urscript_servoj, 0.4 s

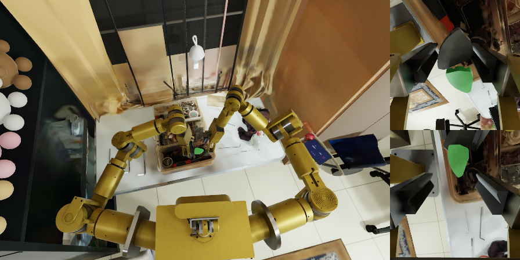R joints -6 84 46 -66 71 116 -23, 376 -55 232, -6 25 -97, 100 1 -5, 61. L joints -6 99 -17 -57 -91 99 -154, 383 23 181, -6 -16 -99, 95 -32 -1, 46. Camera -119 30 1322, 49 -3 -87, -6 -100 0
servoj([-0.1075, 1.4667, 0.7948, -1.1462, 1.2417, 2.0173, -0.3934]) # right
rq_move(85) # right
servoj([-0.1084, 1.7224, -0.2908, -0.9991, -1.5954, 1.7306, -2.6892]) # left
rq_move(126) # left

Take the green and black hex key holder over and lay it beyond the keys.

servoj([-0.0402, 1.3734, 0.7469, -1.2653, 1.2869, 2.2152, -0.3410]) # right
rq_move(81) # right
servoj([-0.1192, 1.4934, -0.3067, -1.2592, -1.6399, 1.7671, -2.8314]) # left
rq_move(255) # left
